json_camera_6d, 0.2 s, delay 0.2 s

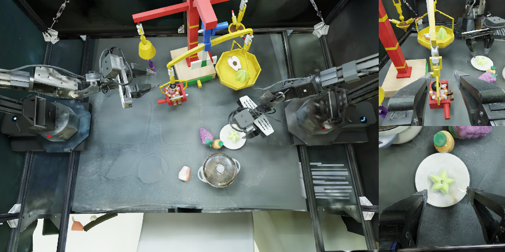R 181 13 809, -43 50 75, -52 -82 25, 57. L -109 -143 682, 93 -18 31, 27 92 -28, 32. Camera 828, 0 -29 -96
{"right": {"position": [0.181, 0.013, 0.809], "rotation": [-0.738, 0.288, -0.610, -0.522, -0.817, 0.247], "gripper": 0.057}, "left": {"position": [-0.109, -0.143, 0.682], "rotation": [0.237, -0.344, -0.908, 0.271, 0.922, -0.278], "gripper": 0.032}}

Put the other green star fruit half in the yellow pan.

{"right": {"position": [0.172, 0.026, 0.823], "rotation": [-0.739, 0.285, -0.611, -0.522, -0.815, 0.251], "gripper": 0.058}, "left": {"position": [-0.109, -0.143, 0.682], "rotation": [0.236, -0.345, -0.908, 0.271, 0.921, -0.280], "gripper": 0.032}}
